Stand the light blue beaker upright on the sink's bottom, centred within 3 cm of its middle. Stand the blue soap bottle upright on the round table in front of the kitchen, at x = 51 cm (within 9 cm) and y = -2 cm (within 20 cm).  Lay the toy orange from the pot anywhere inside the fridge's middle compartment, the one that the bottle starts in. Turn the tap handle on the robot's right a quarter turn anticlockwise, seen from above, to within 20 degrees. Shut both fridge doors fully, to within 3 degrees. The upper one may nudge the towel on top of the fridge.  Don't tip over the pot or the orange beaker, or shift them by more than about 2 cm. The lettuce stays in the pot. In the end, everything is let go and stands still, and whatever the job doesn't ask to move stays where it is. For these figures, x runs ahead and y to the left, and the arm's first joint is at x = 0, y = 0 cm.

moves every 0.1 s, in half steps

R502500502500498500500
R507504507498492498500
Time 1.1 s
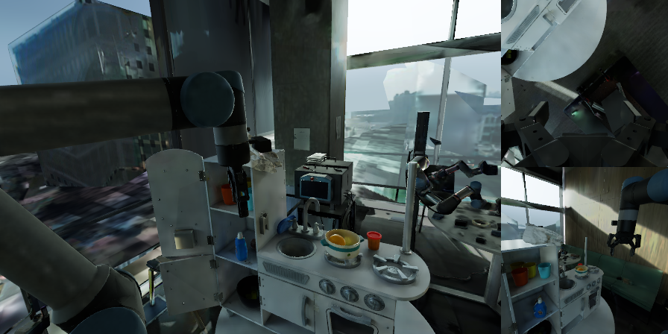C514 R489562387504600500520500402085

R513508517497482495500
R521516529495468493500
R528522541491454492500
R536530554490440490500
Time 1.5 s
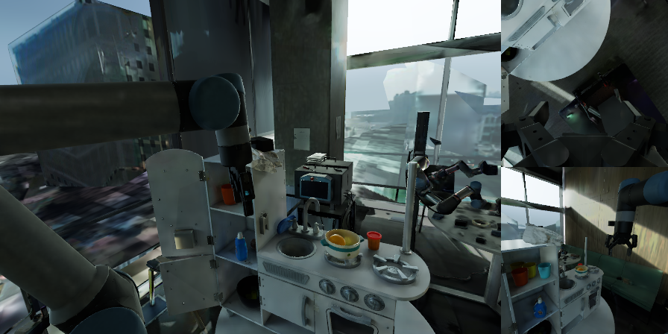C514 R491563390506600499531497405085

R539538569486428487500
R542546586485416485500
R541554600481406482500
R538562616480398480500
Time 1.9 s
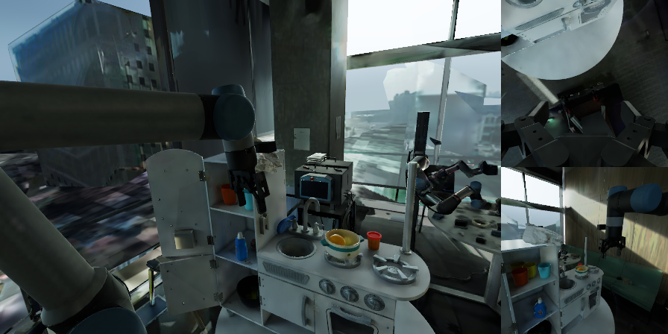C514 R496568399513599497559489420085

R531570629476390479500
R522576641474384476500
R510584651470378476500
R496590660468374475500
